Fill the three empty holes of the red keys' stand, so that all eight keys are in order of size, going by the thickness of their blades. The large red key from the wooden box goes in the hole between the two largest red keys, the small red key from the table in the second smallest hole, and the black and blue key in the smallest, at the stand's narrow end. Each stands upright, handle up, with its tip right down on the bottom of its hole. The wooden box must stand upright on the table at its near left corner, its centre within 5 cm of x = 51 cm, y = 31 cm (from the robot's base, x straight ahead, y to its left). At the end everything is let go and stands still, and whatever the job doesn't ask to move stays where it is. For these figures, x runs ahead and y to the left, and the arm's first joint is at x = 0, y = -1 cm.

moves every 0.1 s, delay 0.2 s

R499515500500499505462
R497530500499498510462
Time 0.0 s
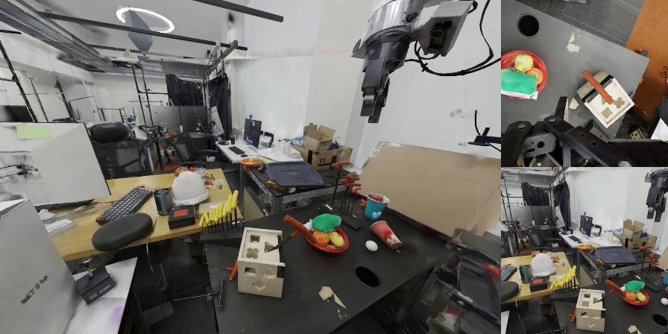C520 R568509346491598481429480432086e656420274

R496543500499497515464
R498535500498497512473
R498536500499497513482
R494537500499496515492
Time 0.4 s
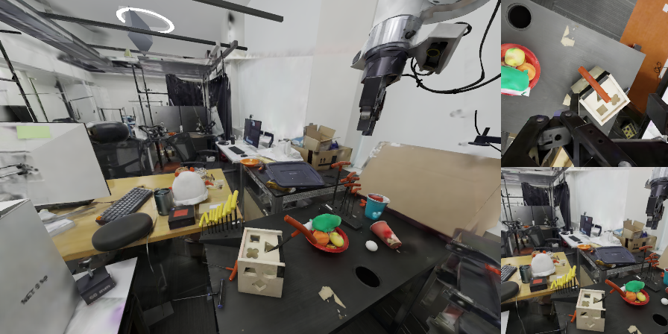C520 R567517347484597480432474431061e656420274

R492543500499496517500
R494534500499497513500
R494537501501496513500
R491538501502495515500
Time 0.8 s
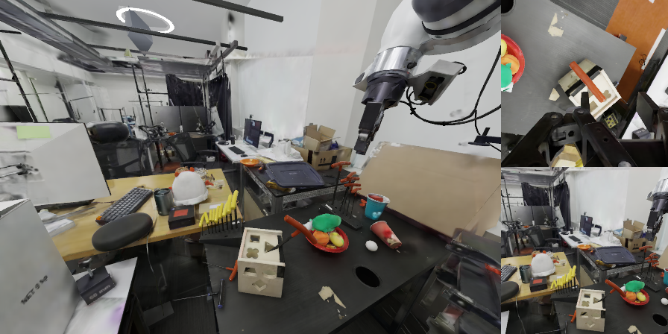C520 R567527347471593478438464430048e656420276

R489541501503494516500
R489547501506492516500
R488550502510491516500
R490539502509492512500
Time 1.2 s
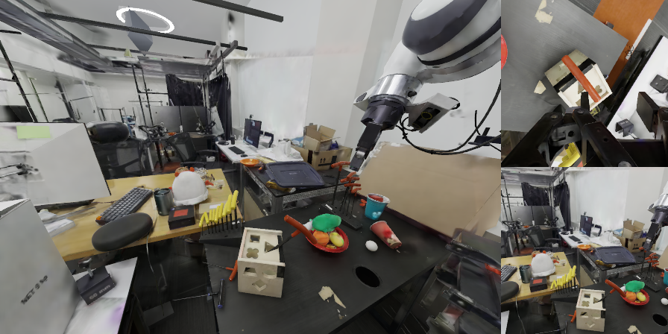C520 R565538346459588477448457427048e654420280

R490534502513491510500
R488529503517490510500
R485525502521489510500
R486524500523489508500
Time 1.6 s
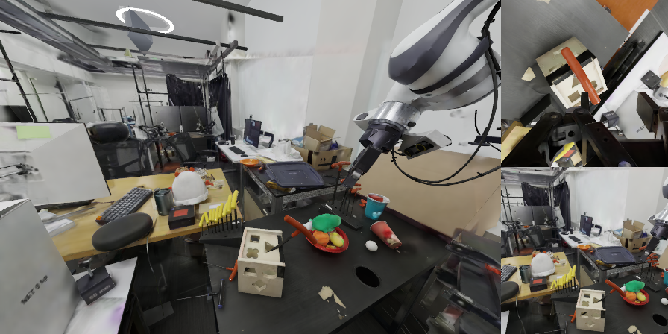C520 R562550346449584481460457419048e648420285

R487522499524489506500
R487520499524489505500
R485520500525489505500
R484521501525489504500
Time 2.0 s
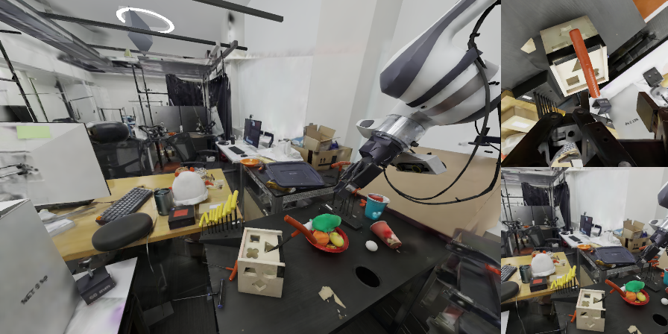C520 R558556345441581493473472408048e643421287

R482522504520491502500
R481522507514494500500
R481520509509496499500
R483518509507498499500
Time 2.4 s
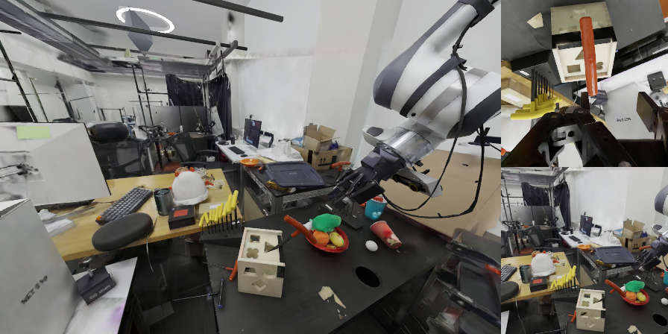C520 R554560343436577504483491402048e637422288

R485516508506499499500
R487514507505499499500
R488512506504499499500
R488511506504499499500
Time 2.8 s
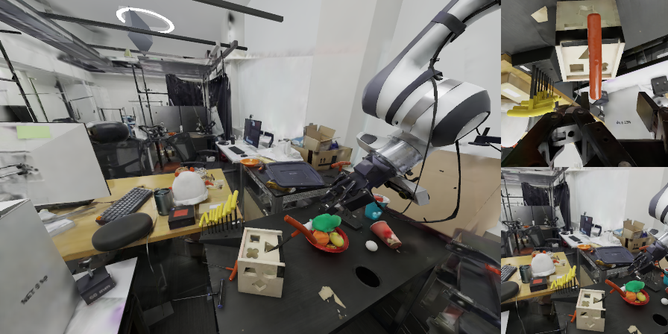C520 R550565344436576506486496401048e631424291

R487510505504499500500
R489509504503499500500
R491507503
R493505503
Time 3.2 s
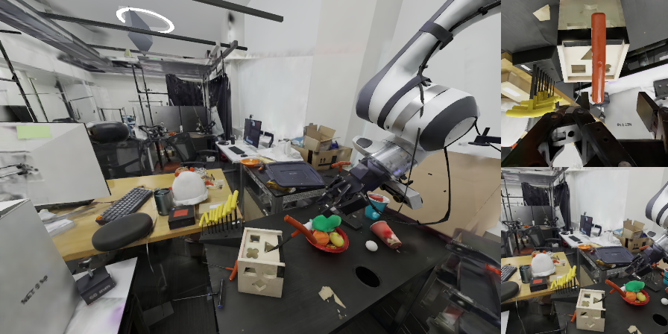C520 R548567345436576508486498401048e627425292

R493503503
R494502503
R495502502
R497502502
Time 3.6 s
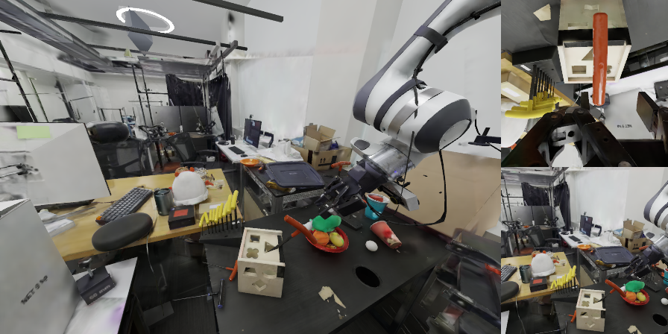C520 R547568345436576508487499401048e626426293

R499501501
hold
hold
hold
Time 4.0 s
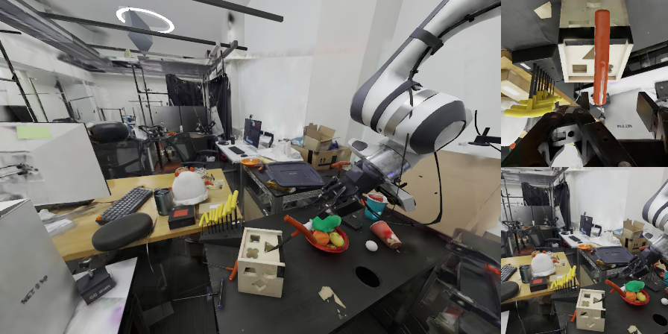C520 R546569345436576508487500401048e624426293

hold
R490507503
R480516505
R481516504
R479522505
R479524505
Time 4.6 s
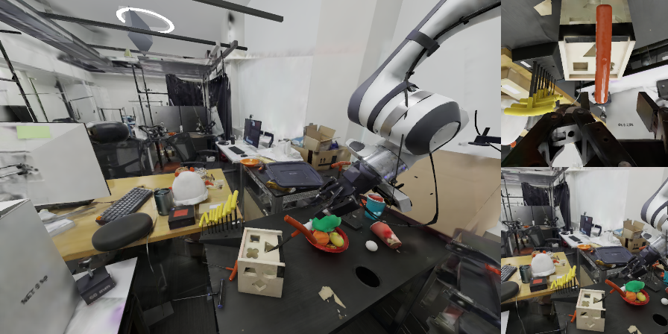C520 R543569346435576509487500401048e622427294

R481520505
R482519504
R485517503
R487515503
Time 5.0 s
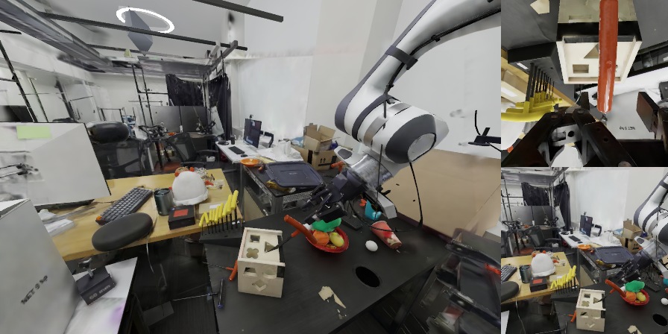C520 R538575347435576509487500401048e615431296

R491511502
R492509501
R492508501
R492508500e488507497
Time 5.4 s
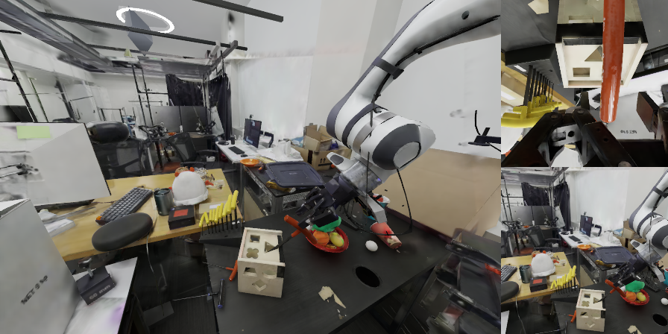C520 R535579347436576509487500401048e611434297

R492508500e487507496
R492509500
R494507500
R496505501
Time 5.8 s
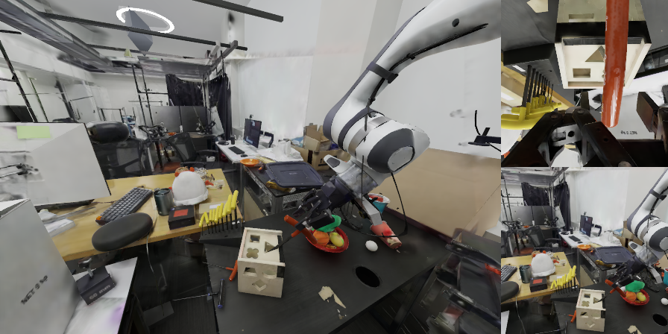C520 R533581348436576509487501401048e608436297

R498503502
R499501502
hold
hold
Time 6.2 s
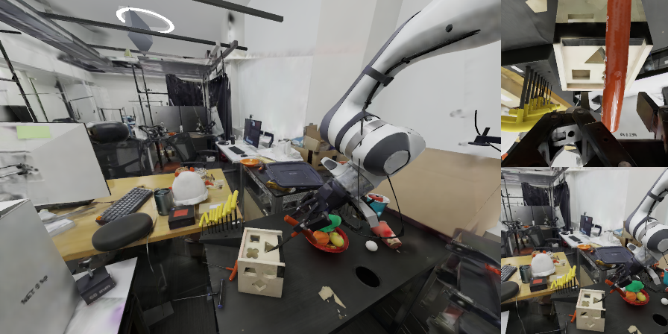C520 R532582348436576509488501401048e606437297

hold
R500500498
hold
R500500499499500500460
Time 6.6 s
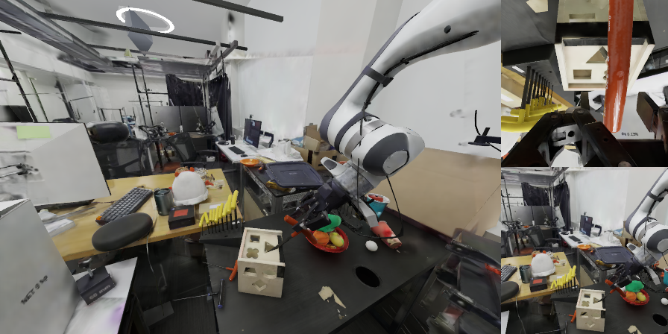C520 R531582348436576509487501401048e606437297

R501500499500500500460
R501500500500499500460
R501500500500499500464
R501500500500499500473
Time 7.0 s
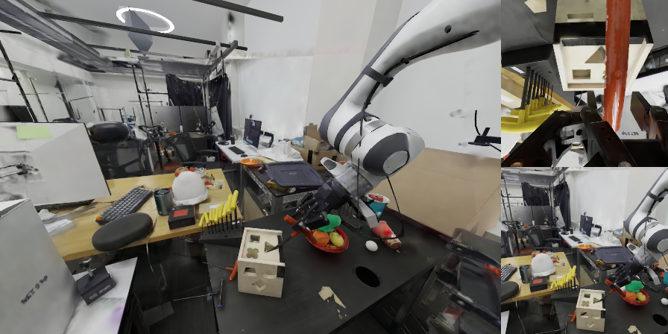C520 R531582348436576509487500401032e606437297

R501500499500499500481
R501500499500499500481
R501500499500499500481
hold
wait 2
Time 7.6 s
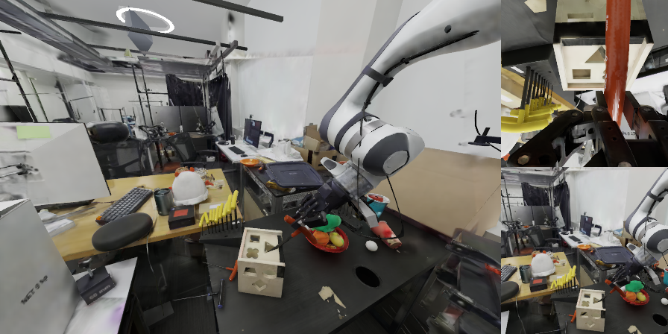C520 R531582348436576509487500401020e606437297

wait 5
R498495499
R496490498500500499490
R502477497500500497490
R508464496499501495490
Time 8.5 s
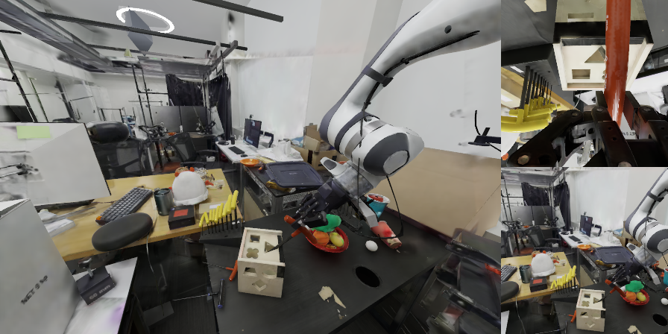C520 R531582348436576508488500401020e606437297

R513449495500501493490
R517438495500502492490
R518431494500502492490
R518428495500502493490
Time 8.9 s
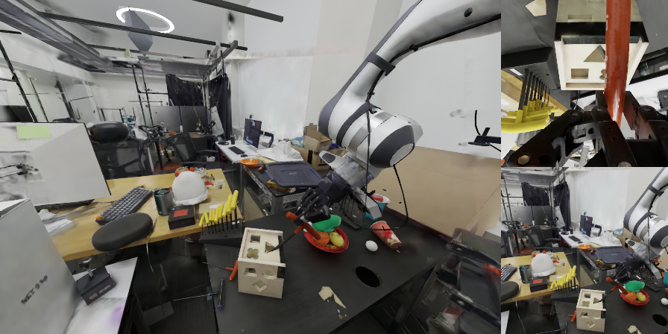C520 R533577348441580506489499401020e610434295

R518428495501503494490
R518429496501503494490
R518430496501503495490
R518430496501503496490
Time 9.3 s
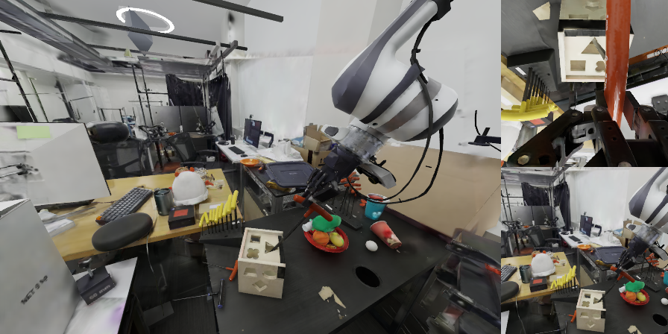C520 R537561347449586504490499400020e624426290

R523426497501503498490
R527423496500503499490
R532434508500500500490
R534448519501497499490
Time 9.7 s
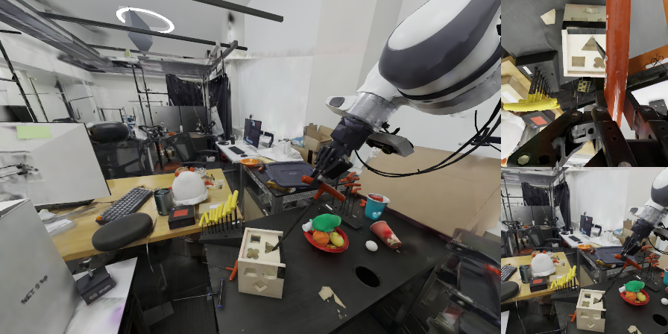C520 R541545346456590505490500400020e641421285

R534462529502495498490
R531475537502493497490
R526482542502491496490
R522485546502489496490
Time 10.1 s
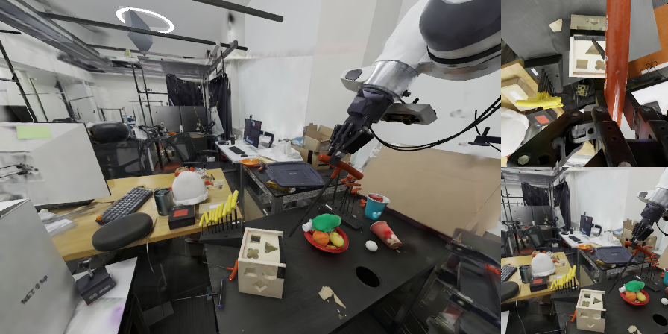C520 R552532350460591503493500400020e655420279

R513486539503491497490
R512489541503490497490
R512491543503489497490
R516491548503487496490
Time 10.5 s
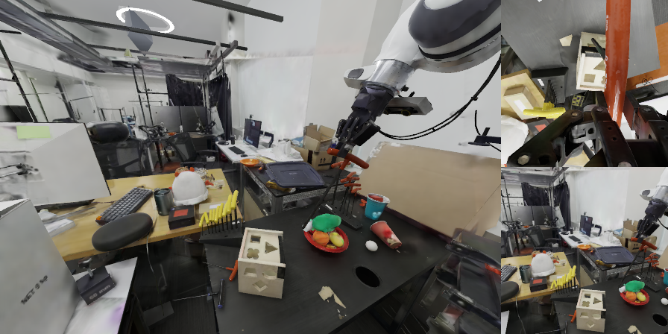C520 R561530359464593500501500400020e656420280

R511491542503490497490
R512491544503490498490
R513492544503489498490
R517492548503487498490
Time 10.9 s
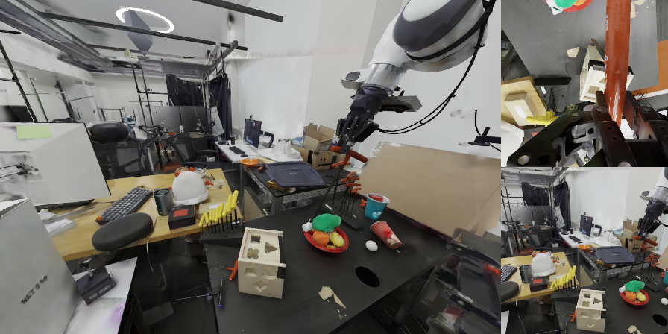C520 R567531369469595497510500400020e653420284

R513492542503489498490
R515493543503489499490
R516494544503488499490
R519494548503486500490
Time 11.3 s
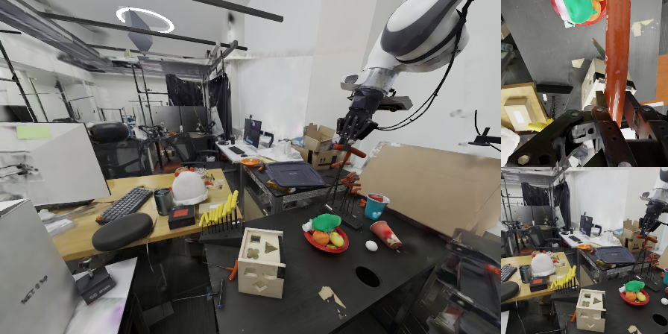C520 R574531378472596495519501402020e649421288

R513493541503489500490
R514494542503488501490
R514495543503487502490
R517496546503486503490
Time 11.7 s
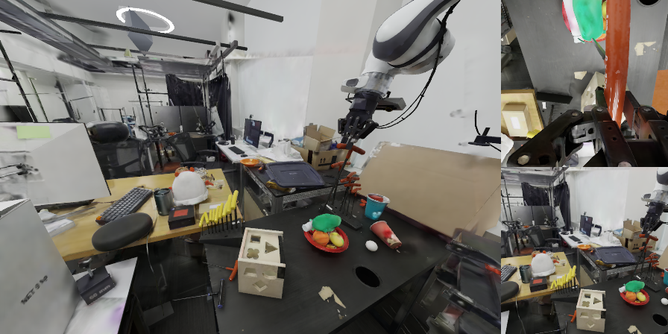C520 R582532387475597494529501404020e646422293

R511495540503489504490
R512496541503488504490
R513497542503487505490
R516497546503485506490
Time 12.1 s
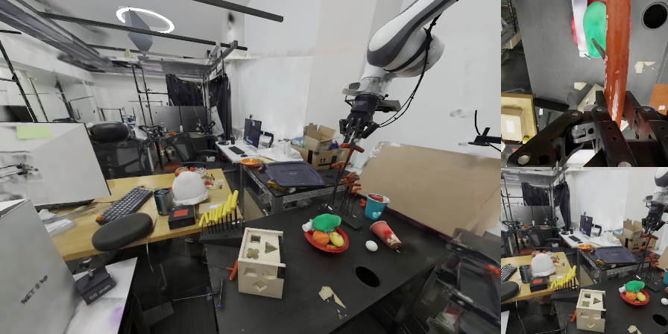C520 R590534396477597493540502408020e642423298

R511496540503489505490
R513497542503488505490
R513497543503487506490
R516498547503485507490
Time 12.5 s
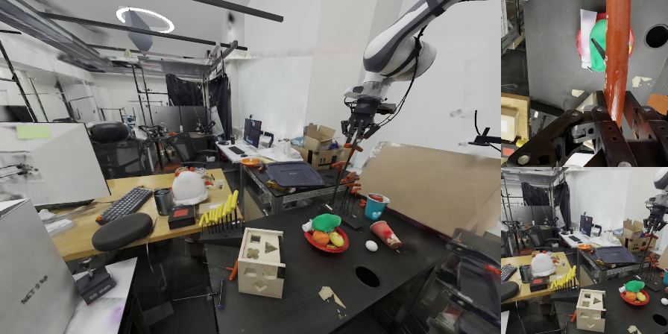C520 R597535405477597491550504413020e639426304

R511497541503488506490
R513498543504488506490
R514498544504487506490
R516499547504486507490
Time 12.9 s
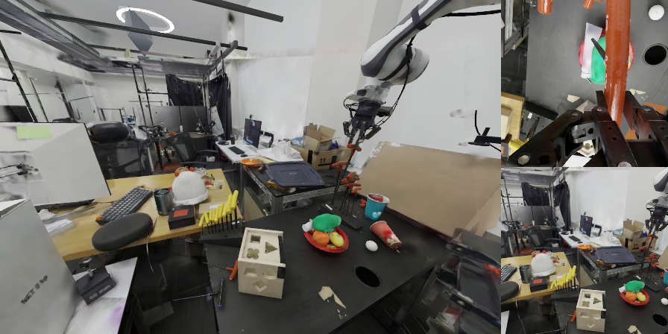C520 R605537413476596489559506419020e636429310

R511497541503489506490
R513504540503491506490
R513510539503492505490
R511511535503493505490
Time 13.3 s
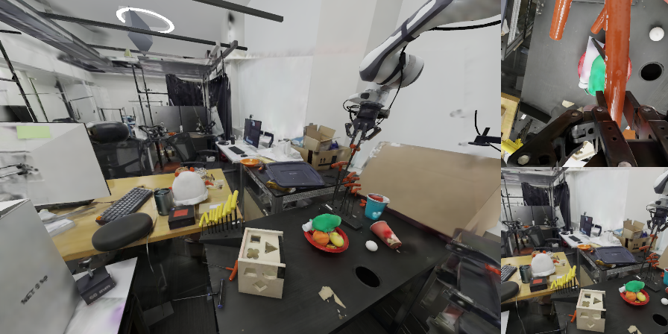C520 R612540421475596487567508426020e635434318

R513517534503494505490
R514521533503496505490
R510517530503497505490e507519525
R512519530503498504490e510520525
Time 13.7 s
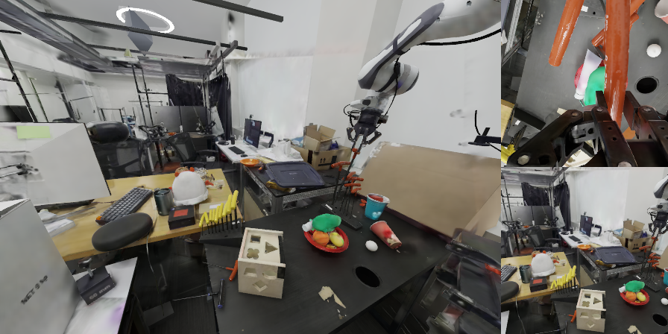C520 R619546427475596486570508429020e634439325

R511518531504498505490
R512516531505498504490
R512515530505498503490
R510513529505499503490
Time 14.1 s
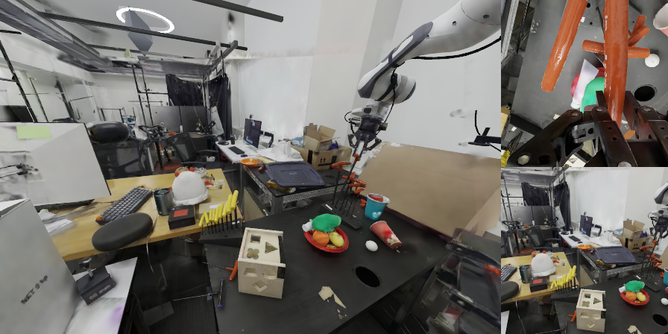C520 R624553430474595484571508430020e635443331

R508512528505499503490
R505509526505499503490e512512514
R504507525506499503490e514510512
R504506524506499503490
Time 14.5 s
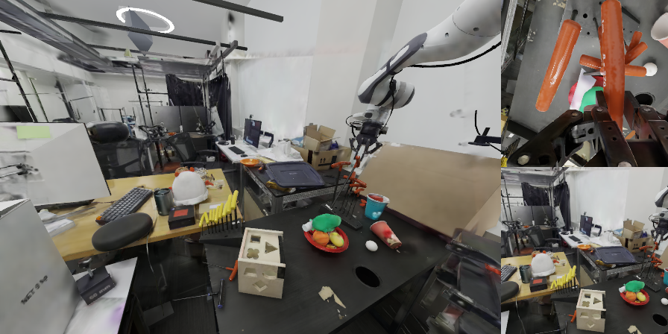C520 R628558433474595484571508430020e637447334

R506504524506499502490
R507505524505498501490
R507506524505498501490
R506506523505498501490
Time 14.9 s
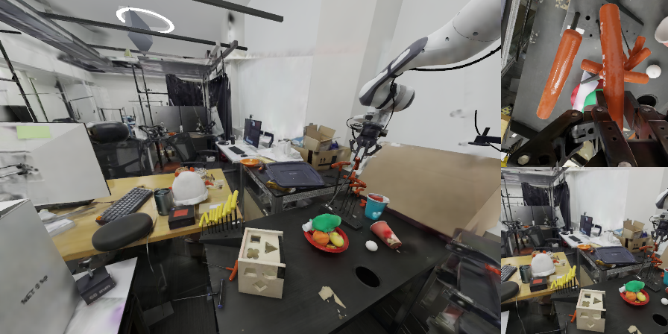C520 R629560434472595484570509430020e639448336

R504504521505498501490e511508508
R503502520505498501490e510506507
R502500519505498501490
R501499518505499501490
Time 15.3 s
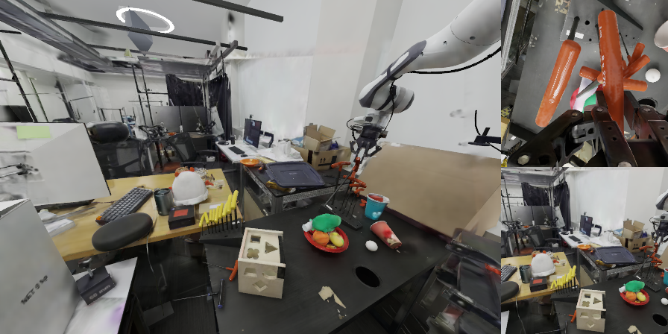C520 R630562435472595484571509430019e640449337

R501499518505499500490
R501499516505499500490
R501499512503499500490
R501499506
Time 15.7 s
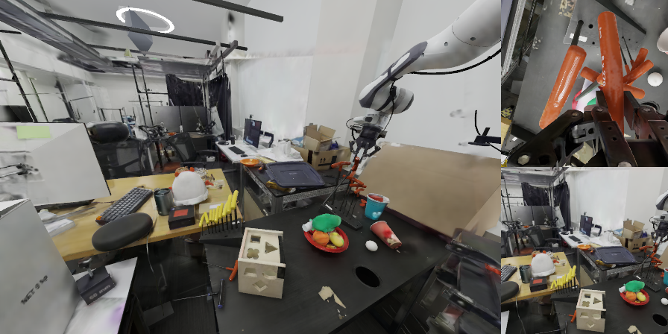C520 R631562438472595486571511431019e642450338

R499499501
R497498498
R495497497
R495496497
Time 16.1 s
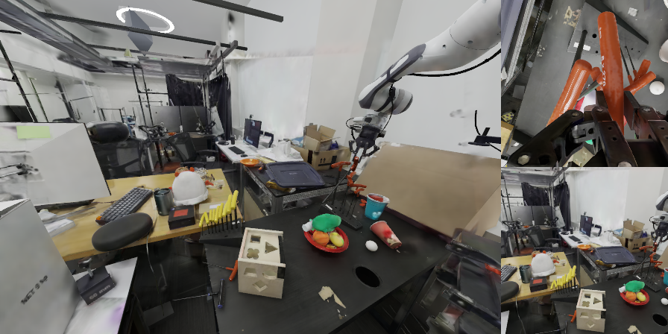C520 R632563441472595488572512431019e642451339

R496496497
R498496497
R499497497
R499497497
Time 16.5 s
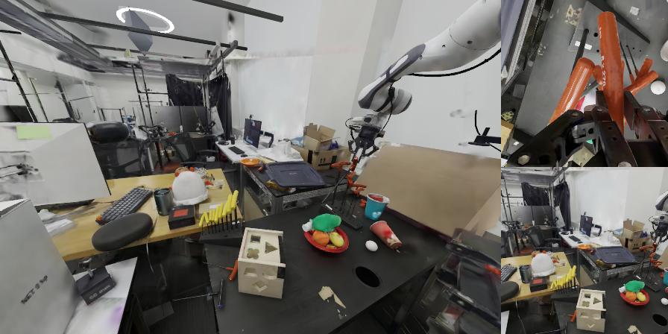C520 R631563441472595488572513432019e642451339

R499497497
R497487496500502499490
R495476495500503496490
R493466495500505493490
R492461493499506491490
R493456492500507488490
R495454493501507486490
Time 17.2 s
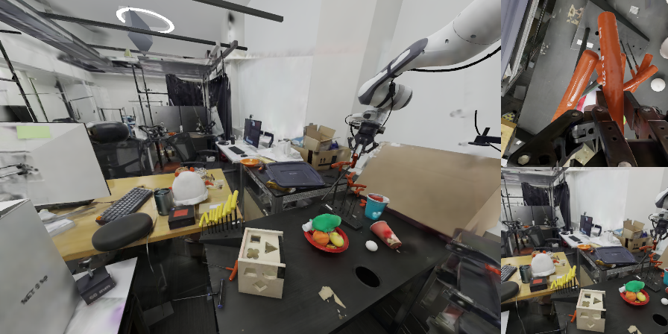C520 R630557441474596489571511431019e641449337

R498452494502507485490
R498451494502508484490
R499450495503508483490
R500450497503508483490
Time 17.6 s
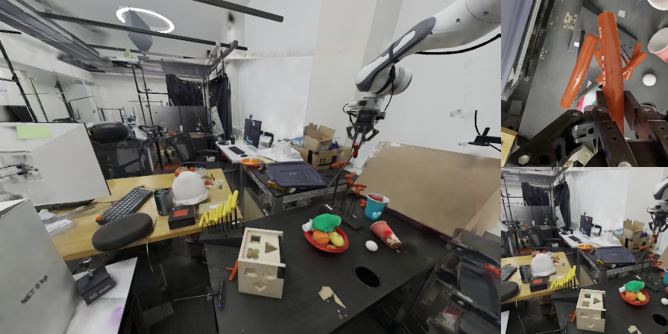C520 R627543441486599492569504428019e638444331

R499450499504507482490
R499450501505506482490
R500453502506506481490
R500455503507505482490
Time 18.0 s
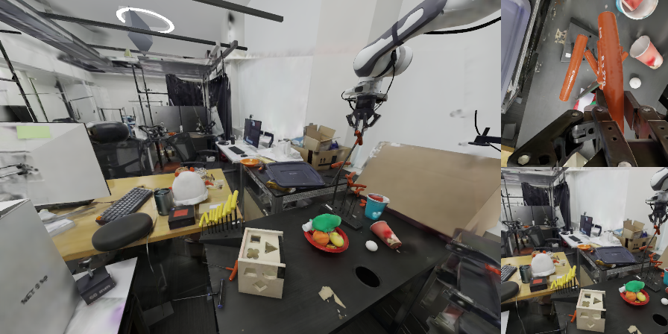C520 R626528440502600495565495425019e635439326

R500460503507504482490
R500465504507504483490
R500471504507504484490
R499475505507503485490e492500497
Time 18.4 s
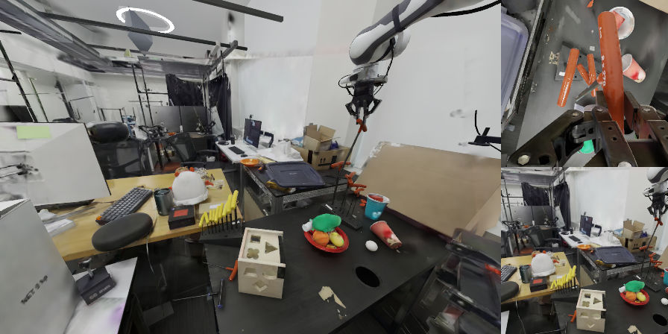C520 R626514440519598501562489423019e633437322

R499481506507503485490
R499484506507503485490
R497489506507502485490
R496493507507502484490
